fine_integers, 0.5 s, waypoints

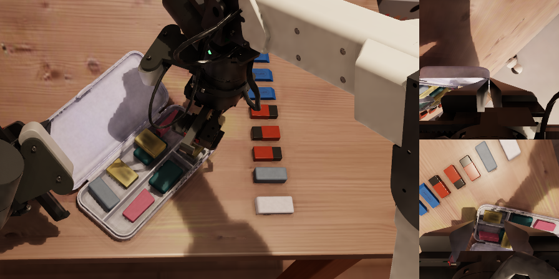R 325 -111 60, -1 -1 -100, -87 50 0, 52. L 311 98 74, 84 -28 -46, 53 57 63, 2. Camera -22 4 696, 45 -16 -88, -6 -99 15
32495,-11099,6049,15635,-27083,61,5161,31143,9795,7381,10824,17474,2877,213

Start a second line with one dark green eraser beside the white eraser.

27476,-5814,4291,13651,-28332,82,5250,31152,9792,7387,10821,17461,2873,0
